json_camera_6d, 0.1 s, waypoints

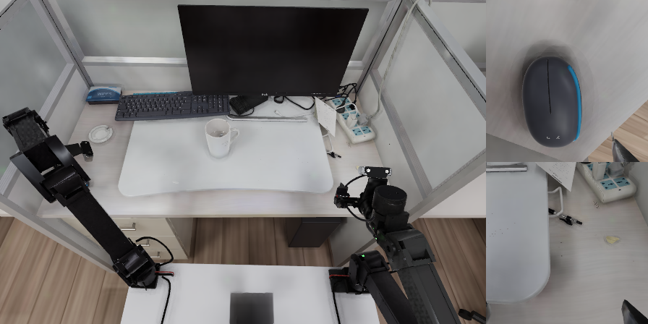R 327 71 769, 3 -43 90, 100 6 0, 88. L -573 44 871, -9 61 79, 56 68 -46, 88. Camera 847, 2 -55 -83
{"right": {"position": [0.327, 0.071, 0.769], "rotation": [0.049, -0.899, -0.434, 0.998, 0.056, -0.003], "gripper": 0.088}, "left": {"position": [-0.573, 0.044, 0.871], "rotation": [0.821, -0.406, 0.402, 0.565, 0.685, -0.461], "gripper": 0.088}}

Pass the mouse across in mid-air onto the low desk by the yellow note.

{"right": {"position": [0.327, 0.072, 0.769], "rotation": [0.047, -0.900, -0.434, 0.999, 0.054, -0.005], "gripper": 0.088}, "left": {"position": [-0.575, 0.054, 0.886], "rotation": [0.818, -0.414, 0.399, 0.569, 0.683, -0.458], "gripper": 0.088}}
